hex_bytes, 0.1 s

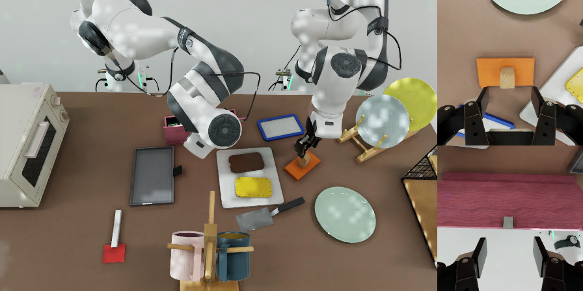R -22 722 621, -12 73 68, -98 2 -19, 54. L 306 789 568, 0 100 1, -77 0 -64, 62. Camera 894, 2 81 59, 100 -3 0

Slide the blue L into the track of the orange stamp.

7CE8867C47EB88274161679080C7EE8027FF8D84A9
